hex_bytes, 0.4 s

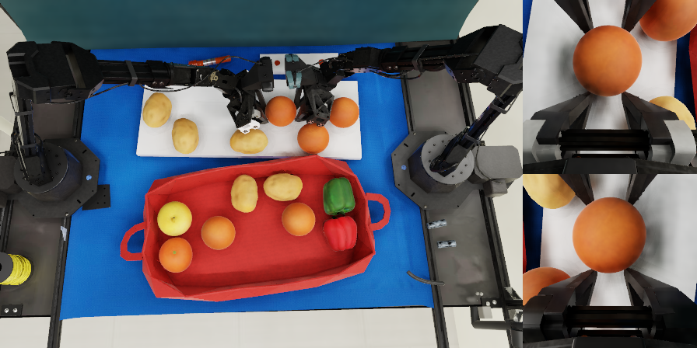R 91 935 458, -50 85 -15, -7 13 99, 34. L 10 932 451, 60 80 -5, 8 -12 -99, 35. Camera 977, 0 95 30, 100 0 0

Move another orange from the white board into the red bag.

9007BD63680080080076796A84E6087F97FB801758
